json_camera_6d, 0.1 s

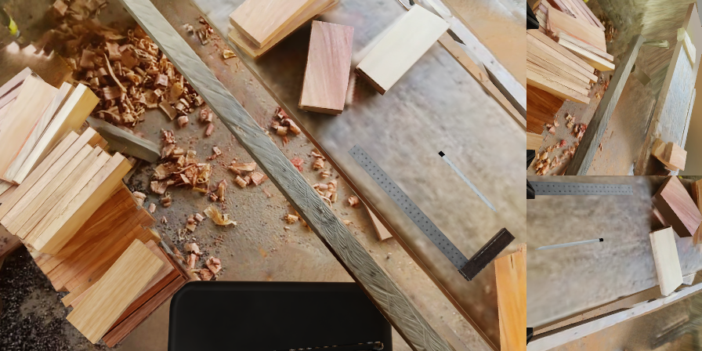R 440 28 707, -25 -32 91, 88 -47 7, 105. L -415 148 694, 23 -62 75, 95 30 -5, 105. Camera 1119, 0 -22 -98
{"right": {"position": [0.440, 0.028, 0.707], "rotation": [-0.403, -0.823, -0.401, 0.881, -0.467, 0.072], "gripper": 0.105}, "left": {"position": [-0.415, 0.148, 0.694], "rotation": [0.191, -0.731, -0.656, 0.954, 0.296, -0.052], "gripper": 0.105}}

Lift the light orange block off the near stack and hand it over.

{"right": {"position": [0.404, 0.029, 0.711], "rotation": [-0.407, -0.820, -0.402, 0.877, -0.474, 0.078], "gripper": 0.105}, "left": {"position": [-0.403, 0.175, 0.724], "rotation": [0.245, -0.759, -0.603, 0.934, 0.352, -0.064], "gripper": 0.105}}
